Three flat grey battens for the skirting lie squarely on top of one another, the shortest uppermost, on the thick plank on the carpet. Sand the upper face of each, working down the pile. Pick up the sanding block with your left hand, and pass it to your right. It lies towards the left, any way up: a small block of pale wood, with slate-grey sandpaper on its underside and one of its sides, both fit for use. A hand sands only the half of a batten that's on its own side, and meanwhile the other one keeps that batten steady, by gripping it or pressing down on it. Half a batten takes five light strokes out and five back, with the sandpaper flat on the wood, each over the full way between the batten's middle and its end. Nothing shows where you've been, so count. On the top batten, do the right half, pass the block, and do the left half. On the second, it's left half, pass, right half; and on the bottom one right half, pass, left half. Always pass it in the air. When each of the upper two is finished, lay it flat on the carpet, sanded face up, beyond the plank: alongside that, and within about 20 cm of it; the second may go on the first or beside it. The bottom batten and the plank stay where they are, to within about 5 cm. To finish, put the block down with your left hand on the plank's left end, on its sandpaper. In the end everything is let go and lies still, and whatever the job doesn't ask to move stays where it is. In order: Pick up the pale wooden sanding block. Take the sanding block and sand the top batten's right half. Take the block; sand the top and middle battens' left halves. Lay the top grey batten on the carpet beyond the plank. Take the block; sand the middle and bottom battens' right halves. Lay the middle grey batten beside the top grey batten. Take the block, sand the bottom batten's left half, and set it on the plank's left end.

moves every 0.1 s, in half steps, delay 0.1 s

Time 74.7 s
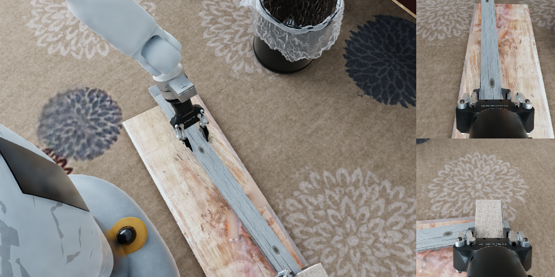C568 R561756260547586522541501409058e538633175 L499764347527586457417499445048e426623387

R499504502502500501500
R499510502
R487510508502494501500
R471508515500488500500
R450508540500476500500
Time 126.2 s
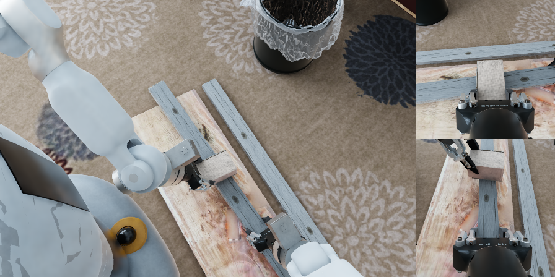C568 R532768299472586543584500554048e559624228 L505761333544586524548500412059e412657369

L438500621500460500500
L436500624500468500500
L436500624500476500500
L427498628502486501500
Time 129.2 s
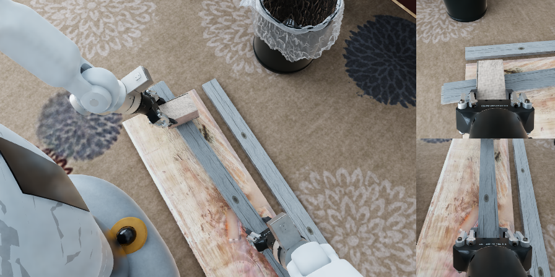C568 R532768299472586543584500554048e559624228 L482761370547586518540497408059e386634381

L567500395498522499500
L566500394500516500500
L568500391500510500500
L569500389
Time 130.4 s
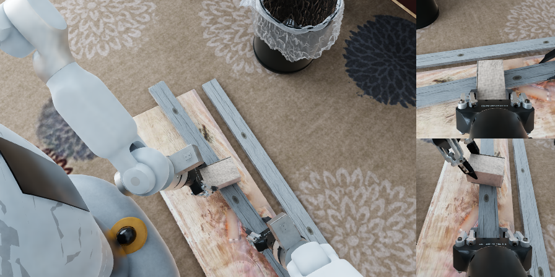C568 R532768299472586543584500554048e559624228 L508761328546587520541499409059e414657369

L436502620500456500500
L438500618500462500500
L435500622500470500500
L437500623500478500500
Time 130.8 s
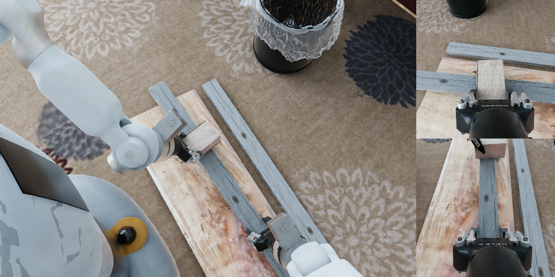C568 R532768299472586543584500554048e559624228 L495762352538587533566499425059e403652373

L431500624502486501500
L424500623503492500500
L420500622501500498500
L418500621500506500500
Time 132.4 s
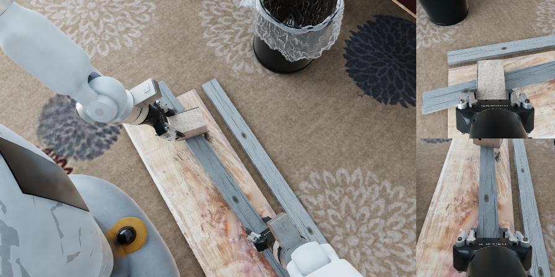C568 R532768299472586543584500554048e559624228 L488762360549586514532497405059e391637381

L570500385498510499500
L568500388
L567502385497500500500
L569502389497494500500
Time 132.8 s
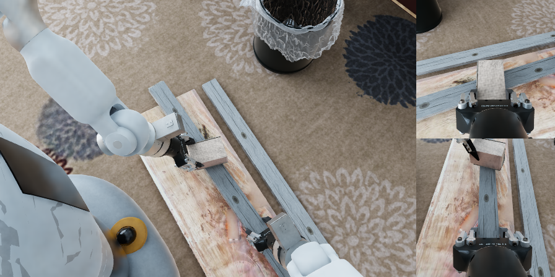C568 R532768299472586543584500554048e559624228 L502761338550586511527497404059e405648377

L553500410500492500500
L536500427500492500500
L501504486503486502500
L478502529503482502500
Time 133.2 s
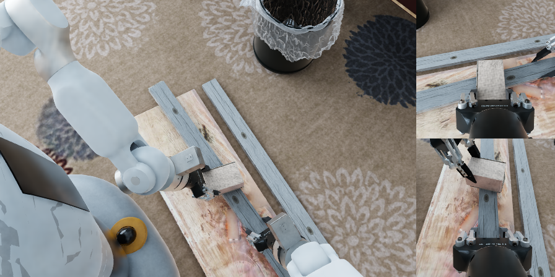C568 R532768299472586543584500554048e559624228 L511761323548586515533498406059e416657369

L454502580503466502500
L440502608502454501500
L435502619500456500500
L436500620500462500500
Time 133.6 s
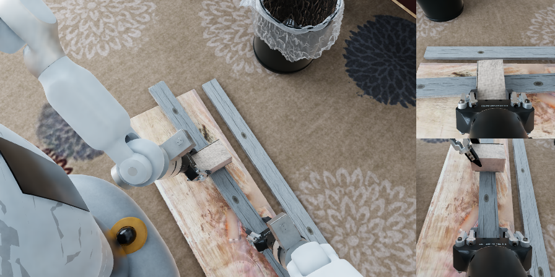C568 R532768299472586543584500554048e559624228 L502762340542586528556499417059e409656370

L434500623502470501500
L437502623500476500500
L430502622500486500500
L421500626502494501500
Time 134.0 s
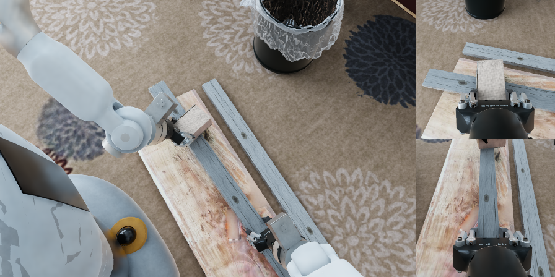C568 R532768299472586543584500554048e559624228 L489762364536586535571499430059e397647376

L416500624502500501500
L415502621502506501500
L431502594500506500500
L447500570498506499500
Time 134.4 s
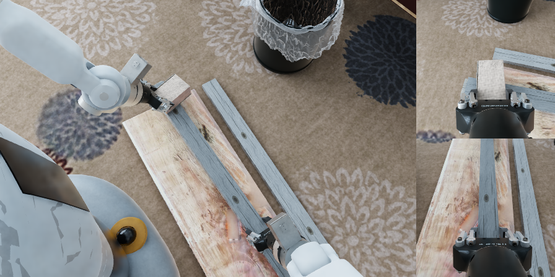C568 R532768299472586543584500554048e559624228 L473761388537586535571498429059e384635381

L480502513496512499500
L499502479498514499500
L528502433498526499500
L541502413500536500500
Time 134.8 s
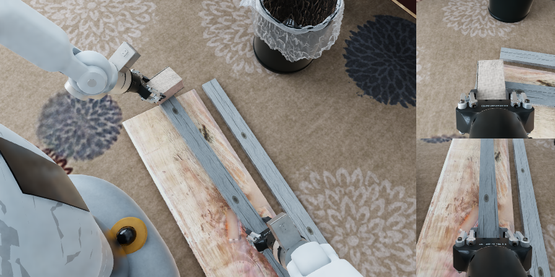C568 R532768299472586543584500554048e559624228 L470762390540586530564497423059e380630381

L559502399498540499500
L563502397498540499500
L566500394498534499500
L566502394498528499500
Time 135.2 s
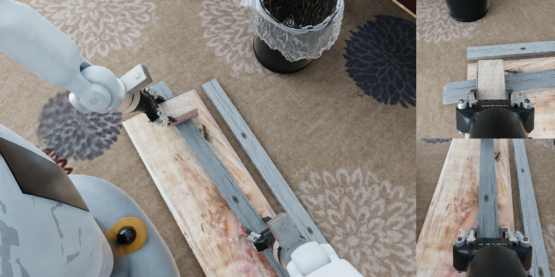C568 R532768299472586543584500554048e559624228 L481762371547586519541497409059e386634382

L567502392498522499500
L567500392498516499500
L566500387497510500500
L568502388
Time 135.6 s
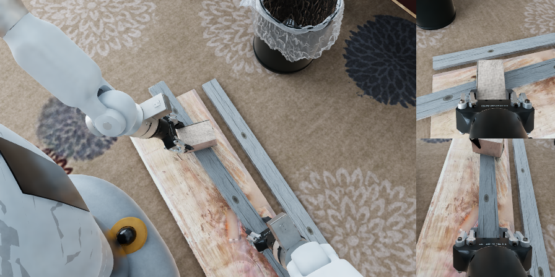C568 R532768299472586543584500554048e559624228 L495762350550586512528497404059e397642380

L568500388500500500500
L568500391500494500500
L552502409497494500500
L536500432500494500500
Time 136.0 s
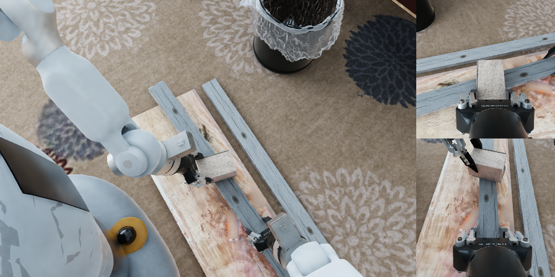C568 R532768299472586543584500554048e559624228 L508762329549586513530497405059e412653373

L516496469
L505488484
L500492500
L503496500
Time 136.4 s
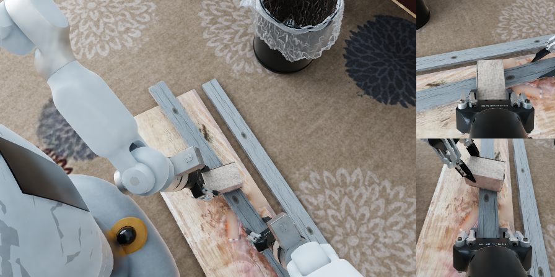C568 R532768299472586543584500554048e559624228 L511761322549586514532498405059e417657369

hold
hold
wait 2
R499500502502500501529 L501484498500500500490
R499500502502500501529 L501468498
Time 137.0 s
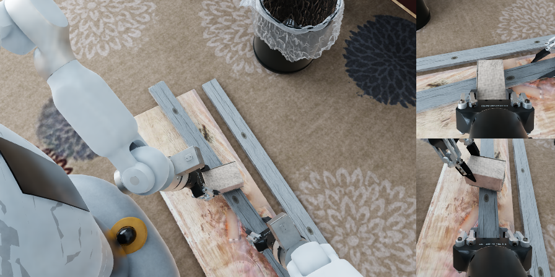C568 R532768299472586543584500554048e559624228 L511760323549586514532498405059e417657369

R499486502500500500537 L511458508515520494490
R501474498500500500521 L518458516531540489490
R504438505505500494510 L514472518541552489490
R504414505508500486500 L514482518545556487490
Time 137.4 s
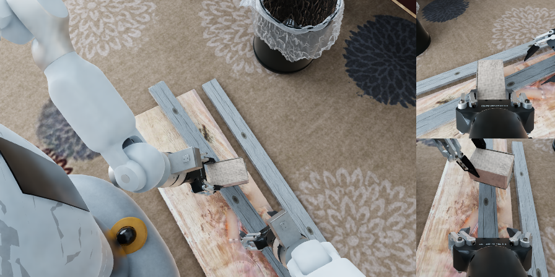C568 R532764300473586544585499553087e560621226 L514752325556581518514512402059e418652373

R495416524524498468500 L513486522547556485490
R491432536536498452500 L512490524547556488490
R477452527535498451500 L512490527547556488490
R478464529535498451500 L515488529548556486490
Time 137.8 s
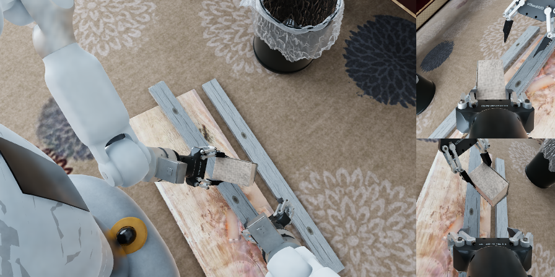C568 R535749306499579561579463550088e561614219 L518747328572567516477545413058e423645377

R481472528536498449500 L513490530548556486490
R481476528536498449500 L514490528548556486490
R476488542526500462500 L512490524541548489490
R473498555519500472500 L510492523534538491490
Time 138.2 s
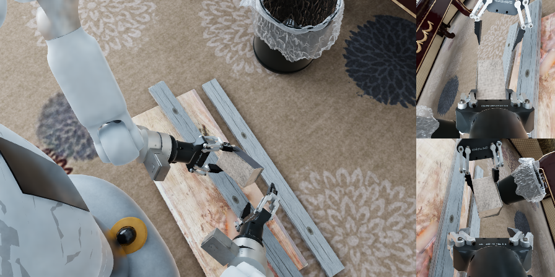C568 R533742314525556579557426535088e558626221 L522744332584555505455573448058e428636381

R474500563511500486500 L506496515522526494490
R472512554 L502500511514516498490
R481508548 L499502504508508499490
R481508541
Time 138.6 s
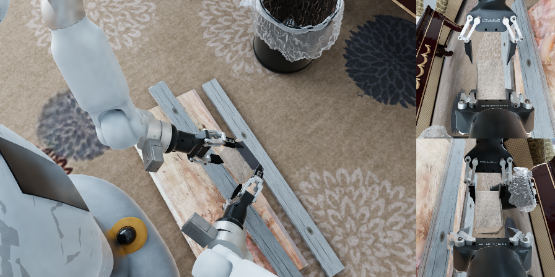C568 R527742326530548583550418530088e554635229 L523743335586551498451581467058e431631383

R489508524
R492504517
R499504504500500500460
R500504500500500500460
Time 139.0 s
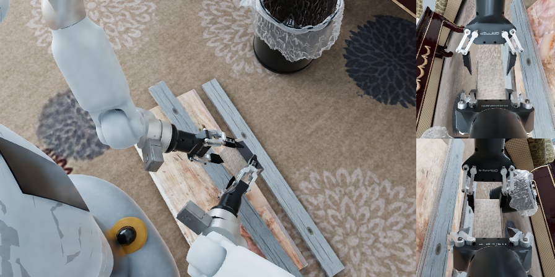C568 R525743332530548583550418530083e552638233 L523743335586551498451581468058e432631382

R501504498500500500460
R503500500500500500460
R503500500500500500460
R503500500500500500460
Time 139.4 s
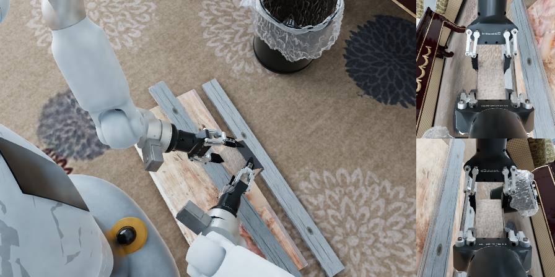C568 R524743331530548582550419530058e552638233 L523743335586551498451582469058e432631382

R503500500500500500460
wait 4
L500500500499500502524
L500500500499500502524
L502498501498500499519
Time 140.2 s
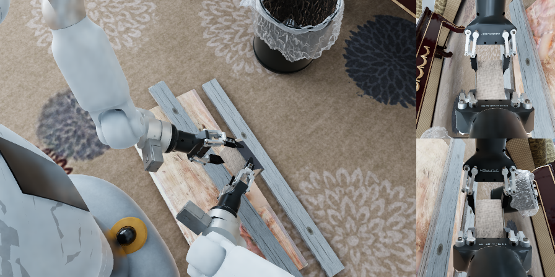C568 R525743331529548582550419530058e552638233 L523743335586552498450581468069e432631382

L504496505500500497505
L504498505
hold
hold
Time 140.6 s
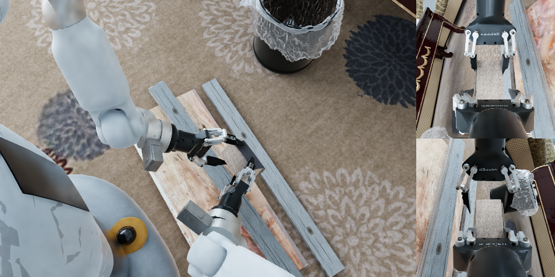C568 R525743331530548582550419530058e552638233 L523743335586551497451581468081e431631383

L490498513
L480496523
L454496550499500504500
L438494568498500506500
R496502499501506506490 L432518564483498529490
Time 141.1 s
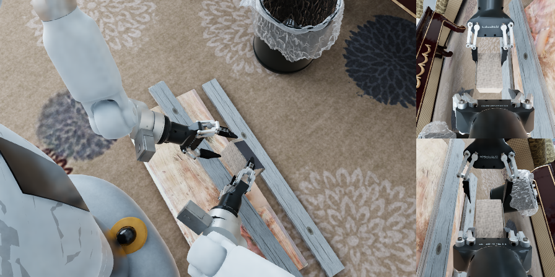C568 R525743331530548582550419530058e552638233 L517742342585552497450580467081e427627385

R492506497502514511490 L433540542464500553490
R484512491502530527490 L457532527459500557493
R478518489501542538490e478538483 L464534521461500558500
R473518489503550545490e472544481 L468540516462500559500
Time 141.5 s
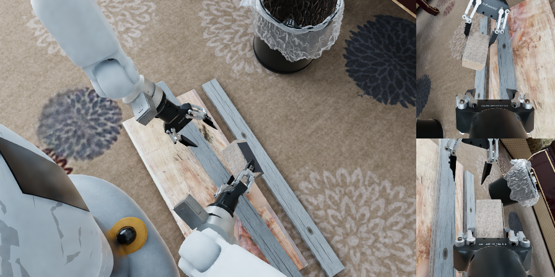C568 R525745330536552577564426520058e550642231 L503751348560577479425545451072e423614390

R469518494504554548490 L471546518464500558500
R466520492504554551490 L485550519474500541500e545532484
R468518493505554549490 L496558522483500525500
R470518490505556549490 L496552509492498511500
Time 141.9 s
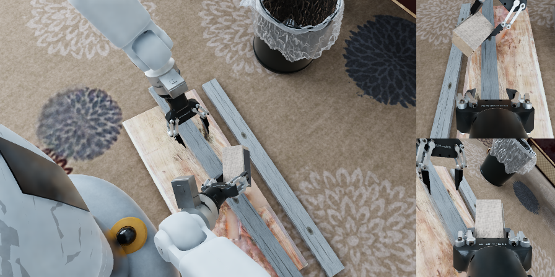C568 R521749328544565562587453488058e543651226 L496760349529586459416502445072e431614388

R469520491505556549490 L504540511
R470520493504556548490 L503524502
R470518493504556548490 L504514501
R475526496504546541490 L504506501
